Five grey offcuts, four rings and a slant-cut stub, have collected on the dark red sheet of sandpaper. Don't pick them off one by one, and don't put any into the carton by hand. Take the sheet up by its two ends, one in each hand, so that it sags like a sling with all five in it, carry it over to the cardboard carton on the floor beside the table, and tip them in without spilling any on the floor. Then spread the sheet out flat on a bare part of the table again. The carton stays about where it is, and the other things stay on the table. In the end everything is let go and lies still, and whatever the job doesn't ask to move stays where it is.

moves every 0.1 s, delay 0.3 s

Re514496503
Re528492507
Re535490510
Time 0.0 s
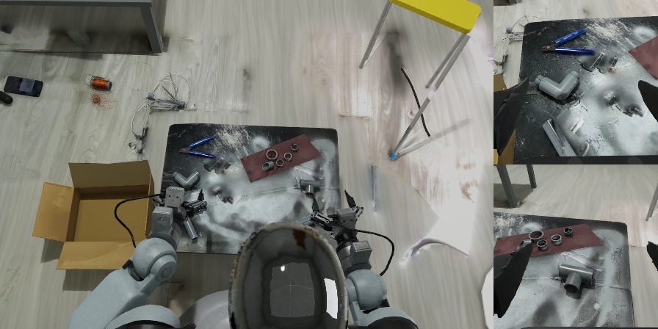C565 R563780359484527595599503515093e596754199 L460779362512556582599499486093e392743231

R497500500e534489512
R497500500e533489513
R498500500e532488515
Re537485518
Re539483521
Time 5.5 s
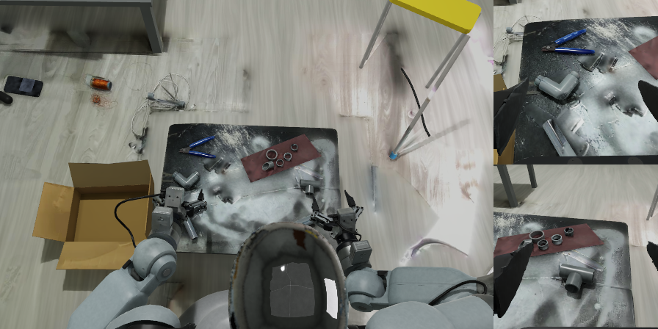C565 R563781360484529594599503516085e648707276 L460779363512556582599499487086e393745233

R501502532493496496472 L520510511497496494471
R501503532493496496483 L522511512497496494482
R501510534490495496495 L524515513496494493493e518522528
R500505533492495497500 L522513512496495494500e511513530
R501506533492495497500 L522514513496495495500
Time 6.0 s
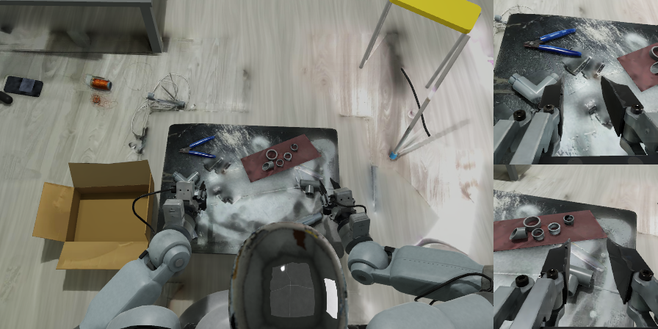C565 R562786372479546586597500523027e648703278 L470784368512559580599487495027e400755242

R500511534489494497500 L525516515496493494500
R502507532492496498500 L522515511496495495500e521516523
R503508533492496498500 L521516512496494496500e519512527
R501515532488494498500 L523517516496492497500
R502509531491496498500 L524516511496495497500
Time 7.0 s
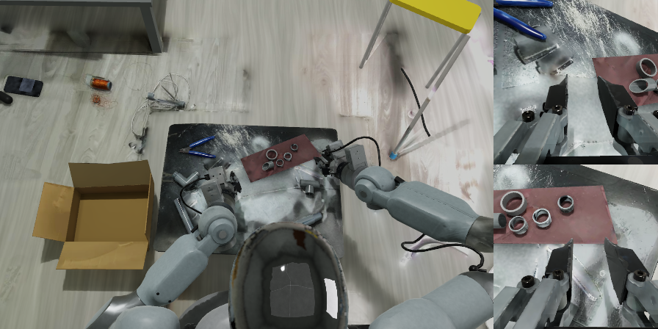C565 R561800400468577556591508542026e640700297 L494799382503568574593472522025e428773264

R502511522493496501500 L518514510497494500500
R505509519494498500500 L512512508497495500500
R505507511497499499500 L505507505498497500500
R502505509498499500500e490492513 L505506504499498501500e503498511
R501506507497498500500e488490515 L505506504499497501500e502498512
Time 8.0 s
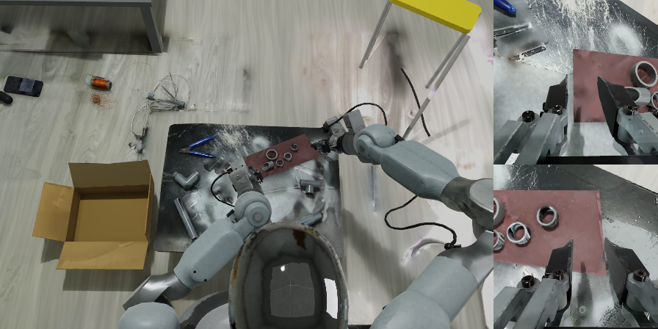C565 R561807411462584538586517548026e628698313 L503807388494572569589473536025e443775276

R501505504e488490512 L503503503e498496512
R503502503 L501502501
hold
hold
hold
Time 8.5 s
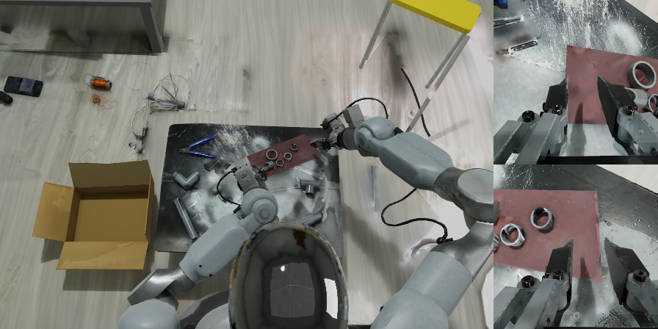C565 R562809413461585535585519549026e624696318 L505809390492573568588473539025e445775279

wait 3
R499506503 L498506502
R498512506500498500500 L496512504500502500500
R499512503 L496510503
R502512503 L496509502
R502511504500499499500e490500508 L499508502e490496506
R500512503e488499510 L497509502500501500500e488495507
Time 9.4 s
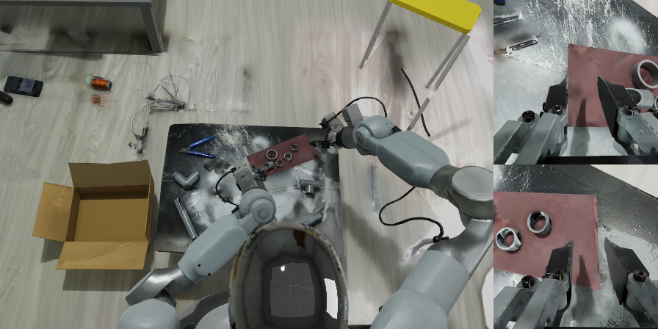C565 R560812415460585534584519550026e622697319 L504812390493573568589473538025e443774279

R502507502 L497505503
R502505502 L500505501
R501507501 L501506500
R500509499 L501508500
R500510498 L500508500
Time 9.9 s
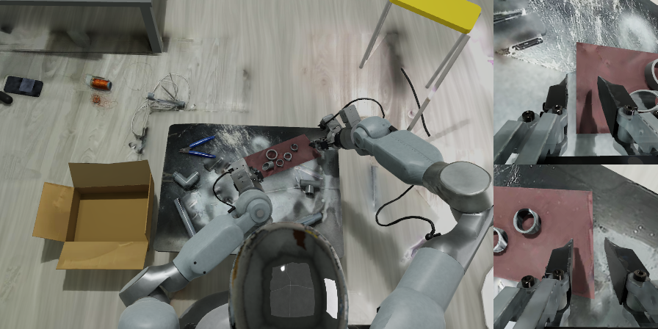C565 R561815416461585534584518551026e618698322 L503815391494573568589473537025e440773281

R500508498 L499506500e494497505
R500505498 L500503500e494497505
R501504497e496498503 L500502499
R500504497e497498503 L500502498
R501504497 L500502498
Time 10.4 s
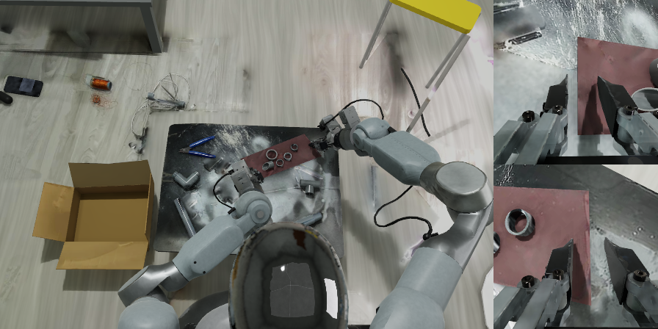C565 R561817417460585534584519551026e617699323 L503817392494572569589473537025e439773281

R501504497 L500502498
R501504497 L500502498
R501504497 L500502499
R501504497 L500502499
R501500497 L500499498
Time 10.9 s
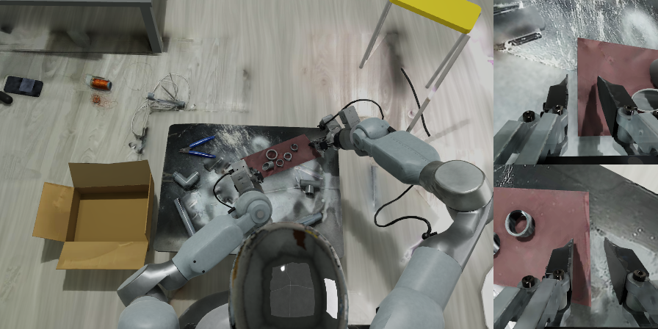C565 R561817417460585534584519551026e617698323 L503817392494572569589473537025e438772282

R501496496 L499496498
R501496496499499500490 L500496499500500500490
R501497500500500500490 L500497501501500500490
R502498502500500500492 L501497502501500500492
R502498502 L501497502
R501498502 L500496503
R501498502 L500496503
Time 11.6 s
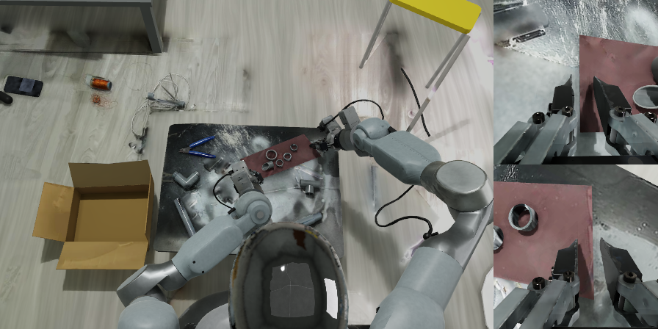C565 R561817415460586533584519552017e617698323 L503818390493573568589474537016e438772282

R501498502 L500496503
R500498501501500500484 L500497502501500500485
R500499501500500500484 L500498501500500500485
R502500501500501500490 L498500500500500500490
R503500502500501500493 L498500500500500500492
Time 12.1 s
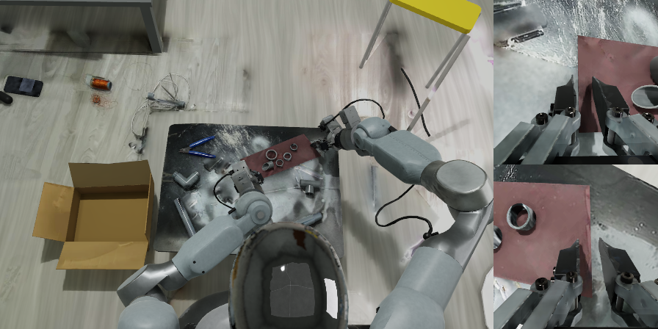C565 R560817415460586533583519552010e617697323 L504817391494572569589473536009e438772282

R503500501501500500493 L498501500500500500492
R503500501501500500493 L498501500499500500492
R503500500 L498502499
R502501500 L498501499
R502501500 L498501499
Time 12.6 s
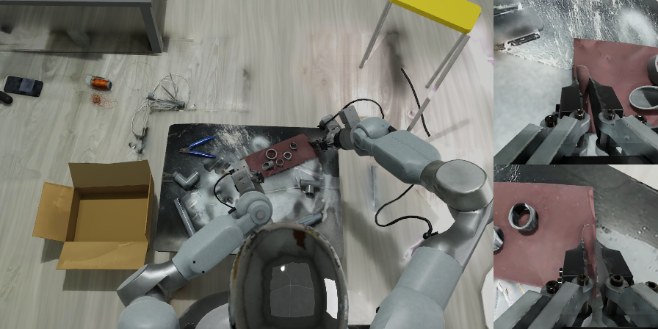C565 R560816416459585533583519552009e617697323 L504816391494572569589473536009e438772282

R502501500 L498501499
R502501500 L498502499
R502501500 L498502499
R502501501 L498502499
R502500501 L498502499
R500499500498501498493 L500499501
R499497499496501497493 L502497502
R496490501496500496493 L503493502499500498492
R494486501497500497493 L504489502498500496492
R492482500497500497493 L504483502498500495492
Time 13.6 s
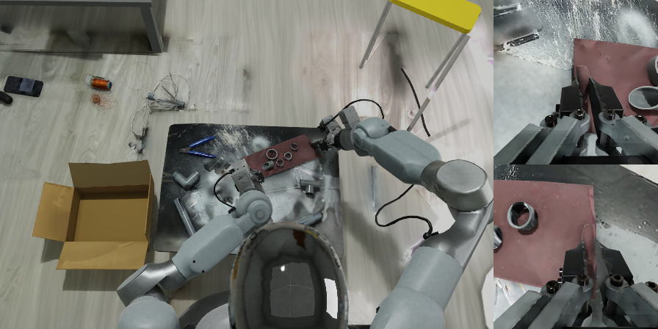C565 R561817415462587531584519551009e617696323 L504815392494573569589473536009e438772282

R491481497497500497493e489476507 L504480502499500495492e495495509
R489478498498499497493e488472507 L505478502500500495492e494495509
R491479497499498496493 L505476502501500495492
R494478490500506497493 L502475507501507494492
R495476483501512498493 L497474513501514495492
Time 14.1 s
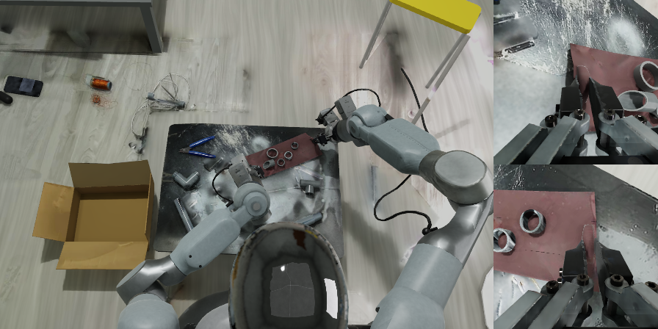C565 R560808416469591528586515548009e615688324 L504809392498575566587468538009e436770285

R492475476501515499493e511470487 L492473519502517495492
R490475474500516499493e506469490 L495473519502519495492
R491486480499508499493 L496483512501511497492
R491497489 L500492505501503499492e491493504
R494501495 L506500498e497497502
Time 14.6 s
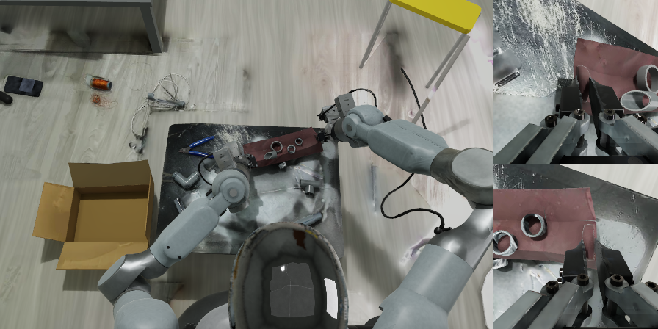C565 R561796409482592535596509526009e617678321 L502796399521573565590460516009e427766288

R494501497 L504500499
R494500497 L504500499
R494500497 L505500499
R495500497 L503500499
R496500499 L502500499
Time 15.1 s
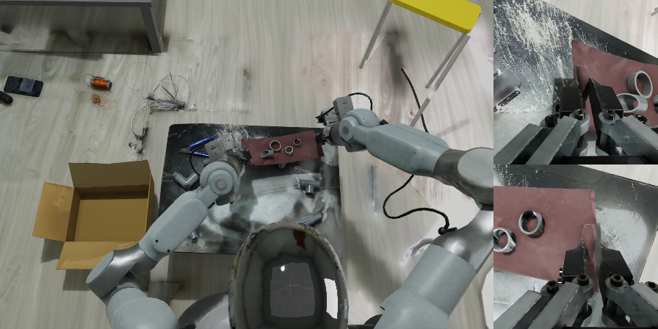C565 R561796408483592535596509525009e618675320 L502795400522573565590460515009e422763289

R497500500
hold
hold
hold
hold
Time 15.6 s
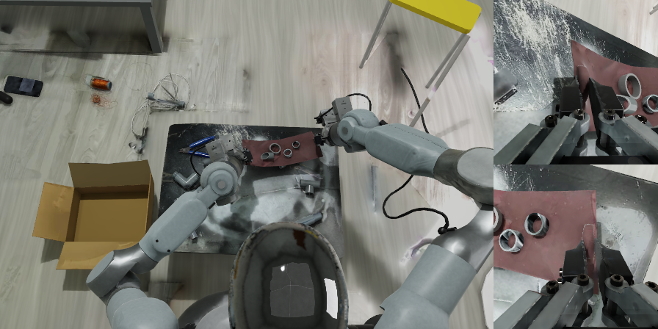C565 R560796407482592534596509526009e618675320 L503796399522573565590460514009e422763289

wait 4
R498500497 L497499497
R495499493 L495499495500501501492
R488498485500501501493 L488498489500502502492
R483496480500502502493 L483497484500502503492
R478497474499502502493e499489498 L478497480499502504492
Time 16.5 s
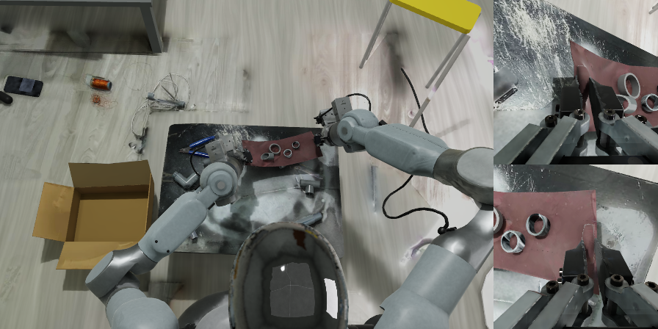C565 R558796406482592535596510525009e618674320 L502795398523573564591460513009e419762287

R475497471499502502493e498489499 L478496477499502504492e471486489
R484499479 L485497485e476486494
R484500478499501501493 L486498484500502503492
R480500476499502502493 L481499480500503504492
R482499479 L484500485500502503492
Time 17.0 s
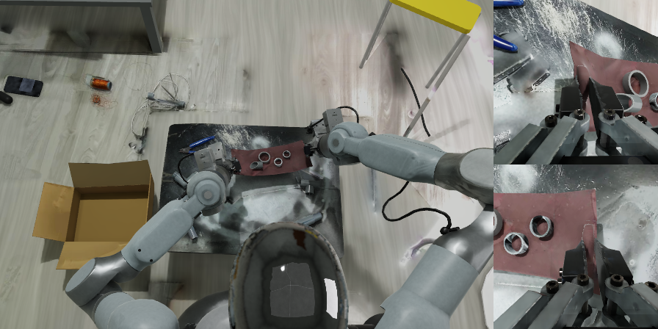C565 R549795395480592535597513521009e618672319 L492794389520575563593466511009e410758282

R483501479500501502493 L485501485500502503492
R480503476500503503493 L481502481500503504492e476483486
R483504478 L483502485500502503492e479483491
R484507478499501502493 L486504484500502503492
R480508476499502502493 L482508481500502504492
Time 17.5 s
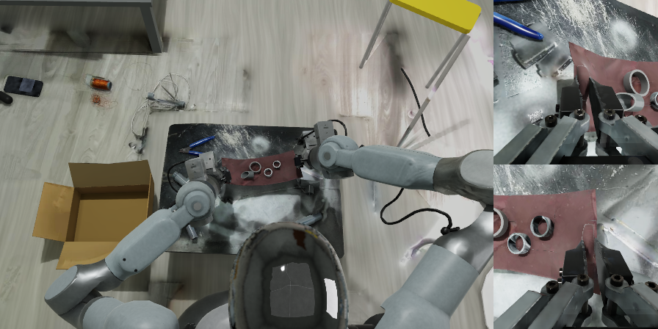C565 R540795386478591535597517517009e618672319 L483795381518576562596471508009e401753277

R483508478 L484507485500502504492
R484512481499500501493e499514505 L486511486500502503492
R484518480500502501493e498520506 L483517484501502503492
R487515482 L487515487
R493513489 L494513493
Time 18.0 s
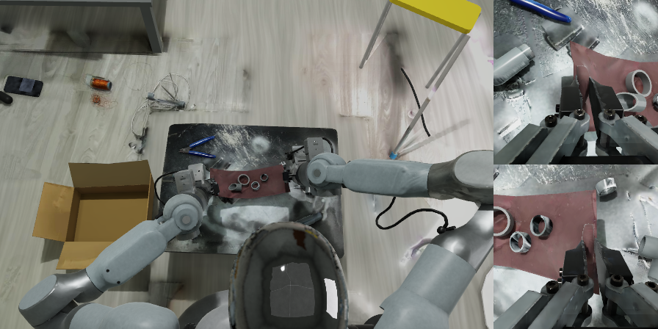C565 R533799377476591535597520515009e617676321 L476798374516577562597476505009e393746271

R496514496502500500493 L495513497
R499520495502499500493 L493521496501500501492
R503521496 L494521499
R504514498501500500493 L496515499
R503511500502500500493 L496510501501500501492
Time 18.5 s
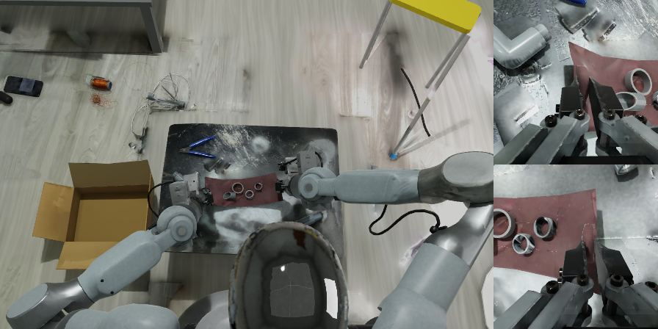C565 R528806372475590537597521515009e615682324 L472806370516576562597477503009e389743266

R503511499502499500493 L497510501502500501492
R504511498 L497512499
R503508499501500500493 L498509499501500500492
R503507499502500500493 L498507500
R503508498502499500493 L496508500502500501492
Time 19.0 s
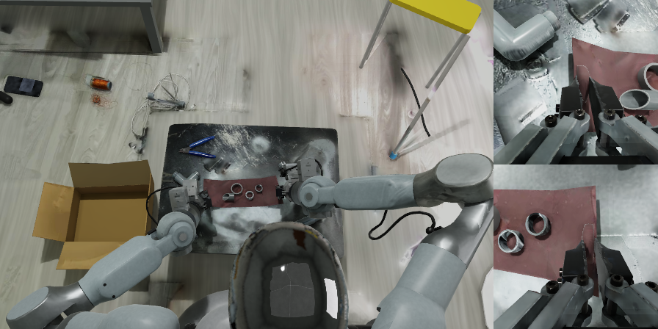C565 R529812372474589539596521516009e615686324 L471812369515576564597478503009e389743264

R503509498502499500493 L496509500
R503508498 L497509499
R503506498501500499514 L498505500
R502502500501500499513 L499502500
R501501499500500500510
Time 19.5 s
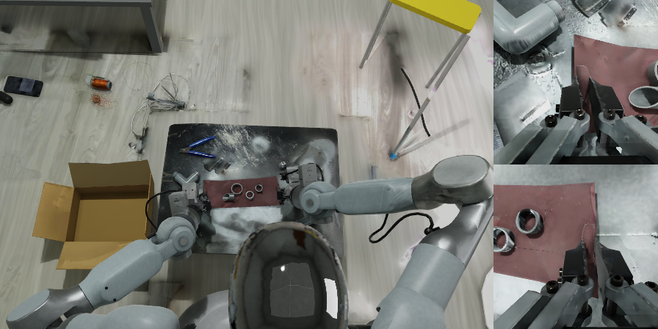C565 R530816372474587541596521517009e615688325 L470815369515574565597478502009e389744262

hold
hold
hold
hold
hold
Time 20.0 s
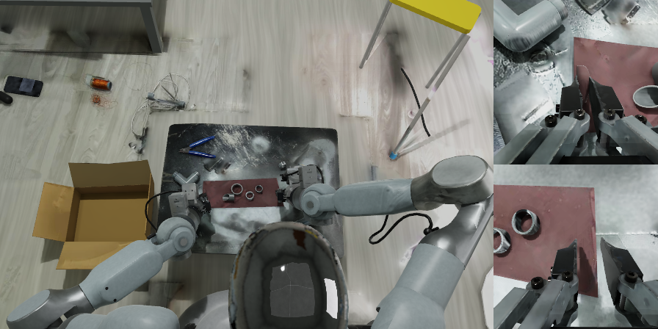C565 R530816372474587542596521517020e615688325 L470816369515574565598478502009e389744262

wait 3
R501494502499498498529
R501488504498495496529
R502480514497492494522
R504479521496489492507
R505482530496488491500
R505488533495488490500
R505492534496489491500
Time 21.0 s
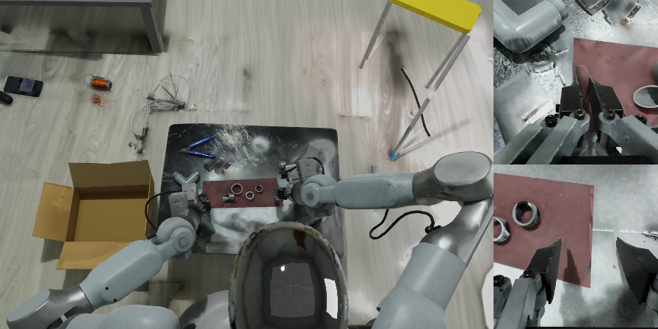C565 R532812373477592533595514528048e612683326 L470816369515574565598478502009e389744262

R505494533498492493500
R506496527498494494500
R503497519499496496500
R502496518500497498500
R502497514499497498500e480488506
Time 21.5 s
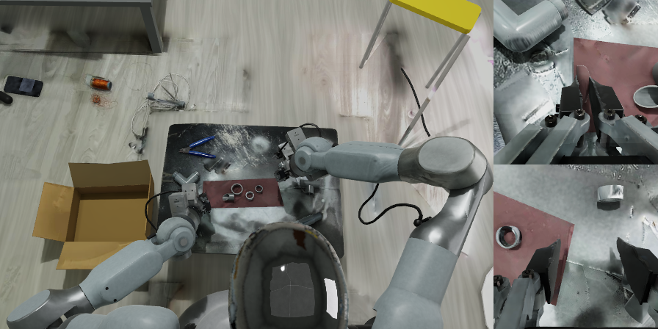C565 R534809386486597520589504545048e601676330 L470816369515574565598478502009e389744262

R502498514499497498500e477486506
R502497513500497497500
R504497513500498497500
R501497511500498498500
R501498512500498498500e482492504
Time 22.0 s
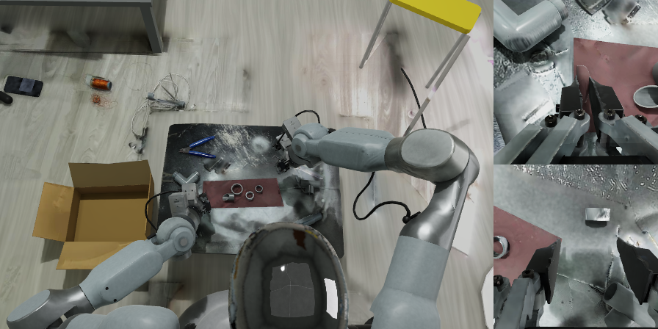C565 R535809390488598518587502549048e594673333 L470816369515574565598478502009e389744262

R500499508e482490503
R501497507
R500497505
R499498503
R498498503
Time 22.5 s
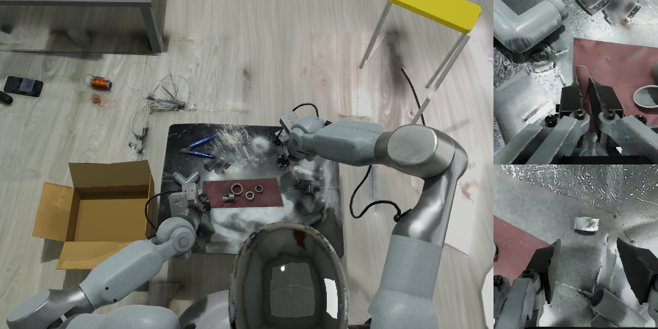C565 R536809393491598516586500552048e589671334 L470816369515574565598478502009e389744262

R498498503
R498498502
R499499501
hold
hold
hold
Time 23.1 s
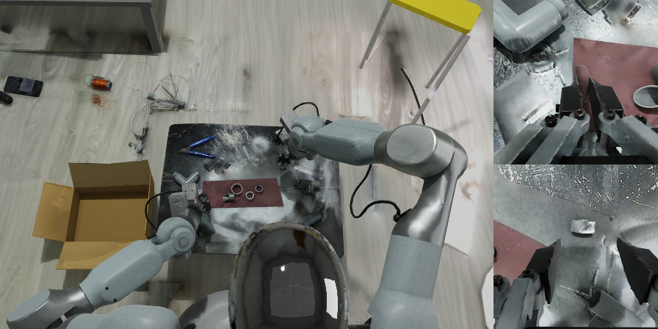C565 R536808394490598517586500551048e588671334 L470816369515574565598478502009e389744262

R497507503500504500500
R494512505500506500500
R493515505500506500500
R496510503500504500500
R498508502500501500493
R499508501500500500493
R499509500500500500494
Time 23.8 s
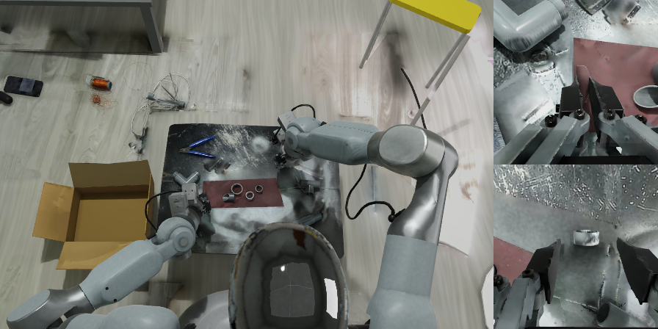C565 R534813396492598517590500544047e586675336 L470816369515574565598478502009e389744262

R499509500
R499509500
R499509500
R500507500
R501504500500500500477
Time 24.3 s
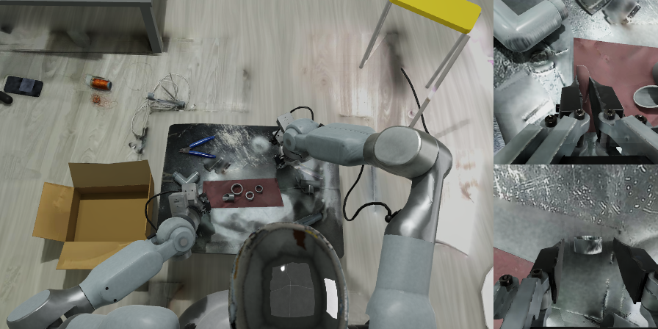C565 R533816396492598518590500544042e585677337 L470816369515574565598478502009e389744262

R501502499500500500477
R501502499499500500483
R501502499499500500494
R501502499500500500495
R501502498500500500495
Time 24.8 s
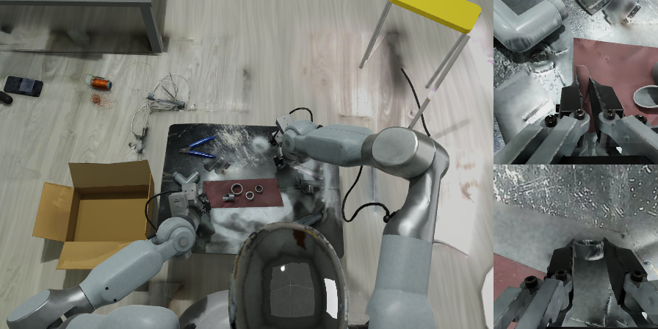C565 R533817396491598518590500544024e584678337 L470816369515574565598478502009e389744262

R501502498500500500505
R501502498
R501502497
R501502497
R501502498
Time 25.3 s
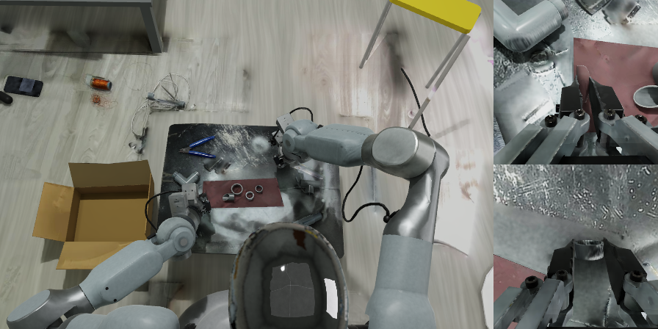C565 R533817397491598518590500544024e585678337 L470816369515574565598478502009e389744262

R501502498
R501502498
R501502498
R498493497501499501500
R495485496504499503500
R487475495510499506500
R479470493513499509500
R469479484513498510500
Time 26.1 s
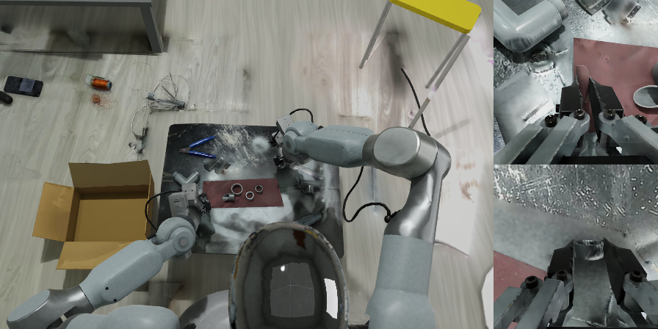C565 R532814396488597523590500545024e587676336 L470816369515574565598478502009e389744262

R466488482514498510500
R464495478512498509500e513515499
R465498477511498509500e509520501
R469499481508499508500
R471500481507499506500
